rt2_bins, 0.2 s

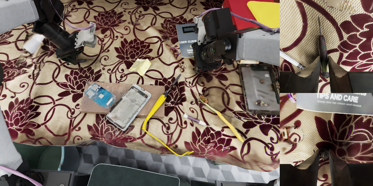R 423 -188 18, 47 11 -88, 24 -97 1, 17. L 443 295 18, 4 -33 -94, -99 -17 2, 14. Camera 54 -1 558, 43 5 -90, 5 -100 -3

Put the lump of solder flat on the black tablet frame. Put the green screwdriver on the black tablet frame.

0 134 130 151 132 118 128 255 135 128 148 129 119 128 255
